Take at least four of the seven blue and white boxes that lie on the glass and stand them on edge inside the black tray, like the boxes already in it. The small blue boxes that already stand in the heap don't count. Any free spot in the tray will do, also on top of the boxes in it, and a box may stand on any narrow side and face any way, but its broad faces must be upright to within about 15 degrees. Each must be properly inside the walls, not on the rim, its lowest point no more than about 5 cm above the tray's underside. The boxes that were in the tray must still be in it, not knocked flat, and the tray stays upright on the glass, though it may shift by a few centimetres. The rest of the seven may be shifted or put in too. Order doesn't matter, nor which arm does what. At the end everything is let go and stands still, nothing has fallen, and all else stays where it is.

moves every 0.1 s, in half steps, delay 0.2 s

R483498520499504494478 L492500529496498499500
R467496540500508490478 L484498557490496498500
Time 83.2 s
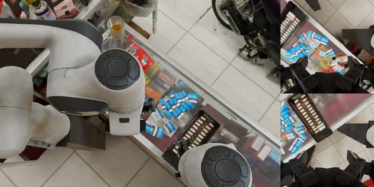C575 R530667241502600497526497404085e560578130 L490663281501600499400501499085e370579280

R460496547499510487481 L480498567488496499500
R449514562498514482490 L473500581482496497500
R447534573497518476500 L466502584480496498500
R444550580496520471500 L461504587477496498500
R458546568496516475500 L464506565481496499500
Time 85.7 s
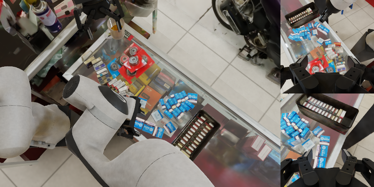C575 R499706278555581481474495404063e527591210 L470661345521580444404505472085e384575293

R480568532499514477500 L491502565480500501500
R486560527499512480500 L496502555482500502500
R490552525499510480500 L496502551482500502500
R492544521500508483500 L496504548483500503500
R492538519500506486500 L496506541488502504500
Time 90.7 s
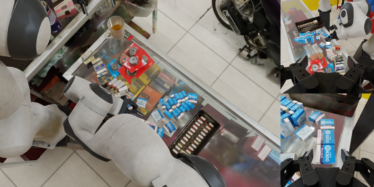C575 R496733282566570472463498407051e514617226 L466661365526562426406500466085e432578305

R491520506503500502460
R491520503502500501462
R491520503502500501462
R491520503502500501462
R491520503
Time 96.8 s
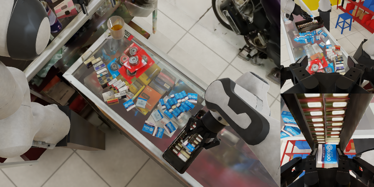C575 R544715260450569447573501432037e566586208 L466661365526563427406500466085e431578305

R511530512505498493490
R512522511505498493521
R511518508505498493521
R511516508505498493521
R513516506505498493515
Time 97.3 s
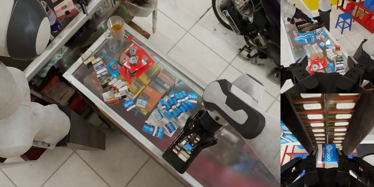C575 R544719260449568447573501431043e568589211 L466661365526563427406500466085e431578305

R511518505505498493506
R511518505505498493500
R510516502502496494500
R508512499502496494500
R508512499
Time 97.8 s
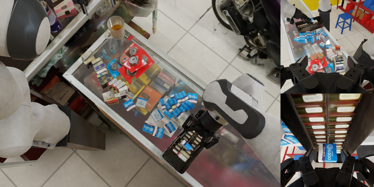C575 R544719261450569448573501431058e567589211 L466661365526563427406500466085e431578305

R508512499
R508512499
R508512499
R509494491
R508474481
R510442485509500487500
R512412486518500478500
R498404496524500473500
R483410503527502468500
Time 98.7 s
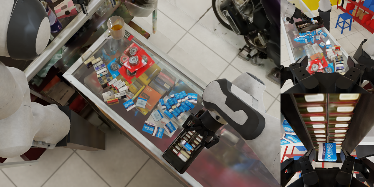C575 R545716262452572450574502432058e565586208 L466661365526563427406500466085e431578305

R465442512532504461500
R451472517535506456500
R446498521536506455500
R446512521538508453500
R450518523538508453500
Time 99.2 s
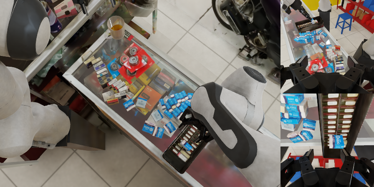C575 R539706270468589467574501433058e556578196 L466661365526563427406500466085e431578305

R454520524539510454500
R457522526540510457500
R459522527541510458500
R459526527540510460500
R458530529540510460500
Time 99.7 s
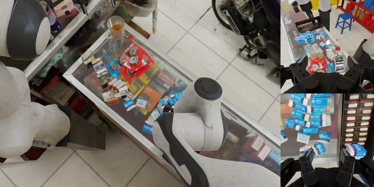C575 R529711278495600492573498431058e549576192 L466661365526563427406500466085e431578305

R454538531541510463500
R454544534540512464500
R459550535537512467500
R465546536534512472500
R471540538530510477500
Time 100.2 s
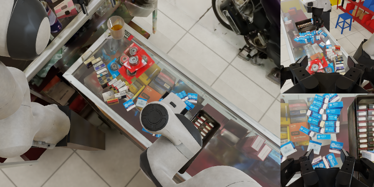C575 R521717284523596518571496429058e545578196 L466661365526563427406500466085e431578305

R485526531520510485500
R493520527519510484500
R500516524520510482500
R501516520521510480500
R499516516521508480500
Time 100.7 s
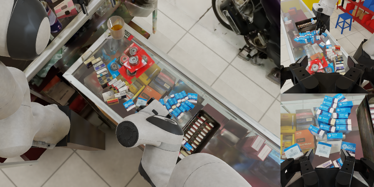C575 R516723288534589530569499428058e539582203 L466661365526563427406500466085e431578305

R497514515516508484500
R500512514519508484500
R502512514520508482500
R505512513521508483500
R502510511516506487500
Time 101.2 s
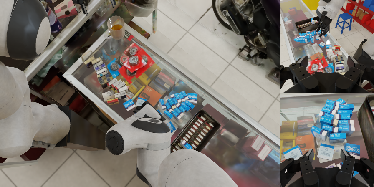C575 R515726289543582538568498427058e535585206 L466661365526563427406500466085e431578305

R503504509512506494500
R505498511508506496500
R508494510507506497500
R508494510507506497500
R507494507507506497500
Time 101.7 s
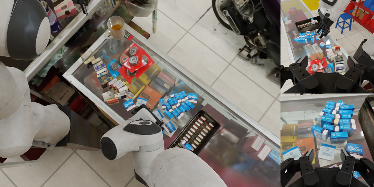C575 R515728289546578541568499426058e532587208 L466661365526563427406500466085e431578305

R504496505506504499500
hold
hold
hold
hold
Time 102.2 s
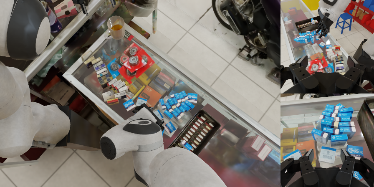C575 R515727290548577542566500425058e532587208 L466661365526563427406500466085e431578305

hold
R498518503
R495536507
R495548507
R497552505
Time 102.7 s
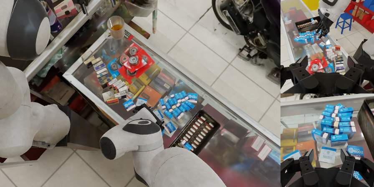C575 R515728291548577543566500425058e531588209 L466661365526563427406500466085e431578305

R495542504
R496528502
R495514504
R495504504
R496504502499498502460
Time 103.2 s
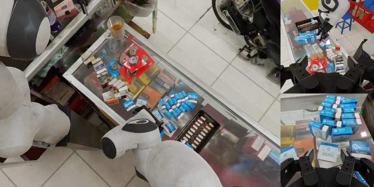C575 R515735291549576542566500425058e530592213 L466661365526563427406500466085e431578305

R497504500499498502460
R498504499499498502460
R500506497499500502460
R500500500500500500500
hold
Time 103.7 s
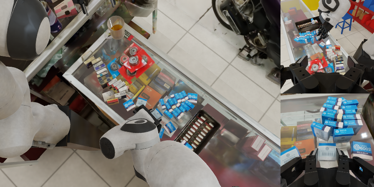C575 R515734291549575543566500425037e529592213 L466661365526563427406500466085e431578305

hold
R500500500500500500514
R499480492494500505463
R497460483489500512463
R501436474477498523460
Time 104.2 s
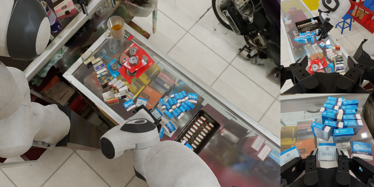C575 R515734292549575543566500425040e530591212 L466661365526563427406500466085e431578305

R505414465466496535463
R520400458460494540463
R528392453460494543463
R535396446462492544490
R538402441464490545490
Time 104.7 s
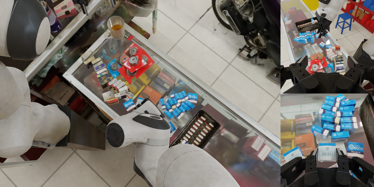C575 R516724290536589527565497424036e537585206 L466661365526563427406500466085e431578305

R542410439464490545490
R546414442466490545490
R553420442467490543490
R557424440467490540490
R558428441465490539490
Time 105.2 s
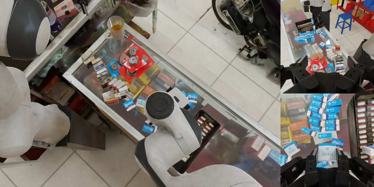C575 R523709283508600503566497425036e546576192 L466661365526563427406500466085e431578305

R559432444466490542490
R561438450465490544490
R565444455466492545490
R567460459465494546490
R568476462467494548490
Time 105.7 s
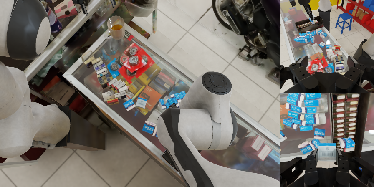C575 R536699272485596478570494428036e550574187 L466661365526563427406500466085e431578305

R554504472468494546490
R539526483472494544490
R523536492475496539490
R507538500476496537490
R498530506480496535490
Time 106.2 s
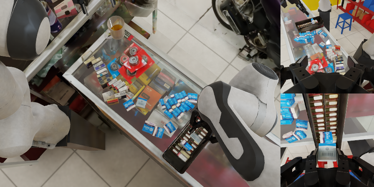C575 R549700264466584458572494431036e556577193 L466661365526563427406500466085e431578305

R495522511483498532490
R494514513488498528490
R495508514492500526490
R494504513493500524490
R494502513493500524490
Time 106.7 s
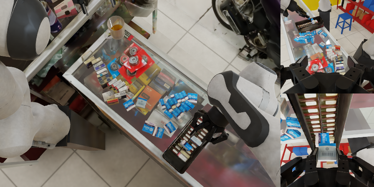C575 R550707263457573447573494432036e562584205 L466661365526563427406500466085e431578305

R495504511493500524490
R494500513494500523490
R494496513499502519490
R494492513501502516490
R492486511504502515490
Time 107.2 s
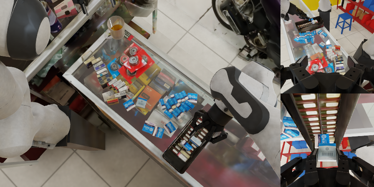C575 R550710263453566442574494433036e564588211 L466661365526563427406500466085e431578305

R493482510505502513490
R493482510505502513490
R495486507505502511490
R498490503503500507490
R497494500
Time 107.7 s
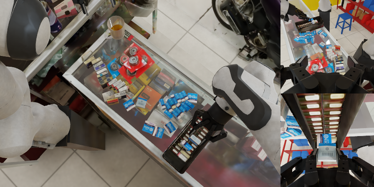C575 R549709265449564443574498432036e565589212 L466661365526563427406500466085e431578305

R496498499
R496500499
R497500498
hold
hold
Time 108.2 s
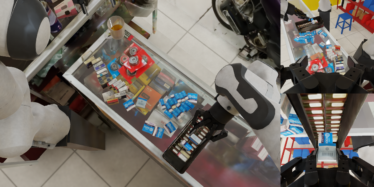C575 R549708265448564443574500433036e566589212 L466661365526563427406500466085e431578305

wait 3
R505524503
R508550510
R509566511
R511580515
R510572517
R510562517
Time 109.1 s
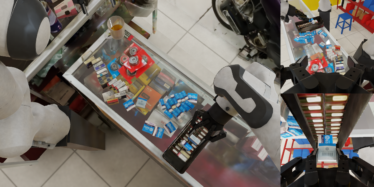C575 R549713265447563443573500432036e566591214 L466661365526563427406500466085e431578305

R510544517
R509530516
R510522514505500496521
R510518514505500496521
R508516513505500496521
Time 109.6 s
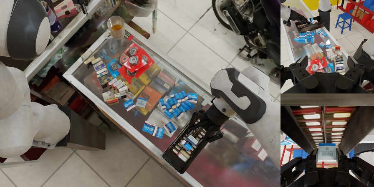C575 R549719265447562442573499432036e568594218 L466661365526563427406500466085e431578305

R508516513505498496515
R508514510504498498506
R505512506
R503510502
R503506500
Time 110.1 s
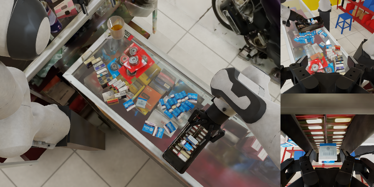C575 R550720267447564444573500432057e568595218 L466661365526563427406500466085e431578305

R504504498
hold
hold
hold
R500480493
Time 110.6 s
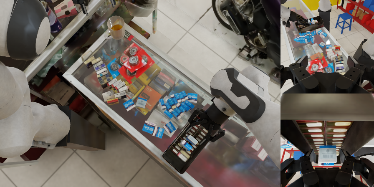C575 R550721267448564444574500432057e567594218 L466661365526563427406500466085e431578305

R499460484
R502428487509500491500
R504398488517500483500
R491394489516504477500
R476404486512510472500
R460436484511520464509
R450466485509526455509
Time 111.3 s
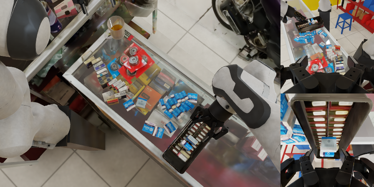C575 R550709269453572449574500432057e564588211 L466661365526563427406500466085e431578305

R443486484509530452507
R441496483508530450500
R443500484511532449500
R446502487511532449500
R448502488511534449500
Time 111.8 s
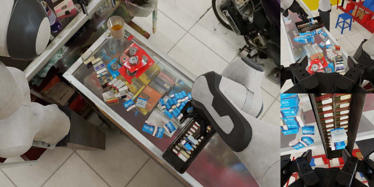C575 R540707272468586460561486422066e555581202 L466661365526563427406500466085e431578305

R449504489511534449500
R451506490513536450500
R452508491512536452500
R454510492513536453500
R456512494513536453500
